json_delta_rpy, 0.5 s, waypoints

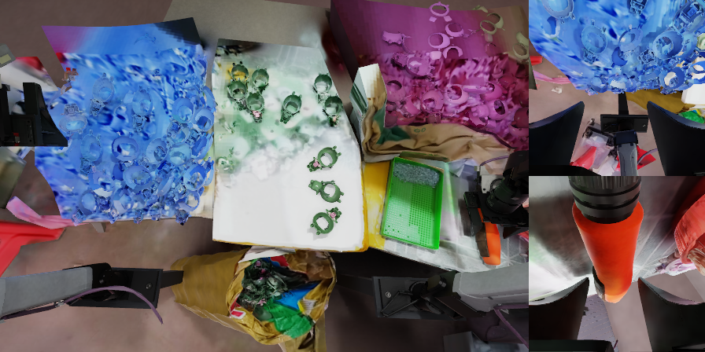R 170 -615 31, -27 -31 -91, -10 -93 35, 67. L 276 448 311, 44 1 -90, 2 -100 0, 87. Camera 74 11 705, 34 1 -94, 3 -100 0

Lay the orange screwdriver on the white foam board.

{"right": {"position": {"x": 0.0, "y": 0.3, "z": -0.8}, "rotation": {"roll": 0.1, "pitch": 0.2, "yaw": 0.0}, "grip": 0.30}, "left": {"position": {"x": 0.2, "y": -0.1, "z": 0.3}, "rotation": {"roll": 0.0, "pitch": -0.1, "yaw": 0.0}}}
